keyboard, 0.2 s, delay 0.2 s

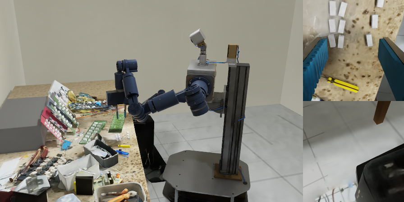R -141 1013 2474, -74 65 18, 23 -1 97, 92. L -180 714 1693, 0 100 1, 95 0 32, 40. Base. Head 0 34. Camera 851, 0 34 94, 100 0 0

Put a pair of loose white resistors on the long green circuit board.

R> x1 L> x1 B 9 3 -1.0
